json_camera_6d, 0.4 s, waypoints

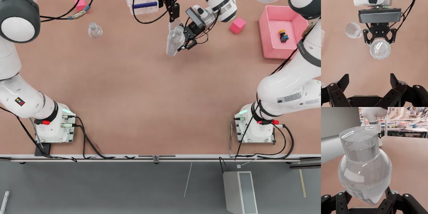R 76 -330 1046, -79 58 20, -52 -80 30, 70. L 25 -402 851, 0 30 95, 51 82 -26, 89. Camera 1035, 1 -33 -94
{"right": {"position": [0.076, -0.330, 1.046], "rotation": [-0.334, -0.128, -0.934, -0.519, -0.802, 0.295], "gripper": 0.070}, "left": {"position": [0.025, -0.402, 0.851], "rotation": [0.860, -0.487, 0.154, 0.510, 0.821, -0.256], "gripper": 0.089}}

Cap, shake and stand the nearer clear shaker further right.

{"right": {"position": [0.157, -0.312, 1.052], "rotation": [-0.380, -0.035, -0.924, -0.567, -0.781, 0.263], "gripper": 0.033}, "left": {"position": [0.028, -0.402, 0.854], "rotation": [0.864, -0.472, 0.174, 0.503, 0.820, -0.273], "gripper": 0.088}}
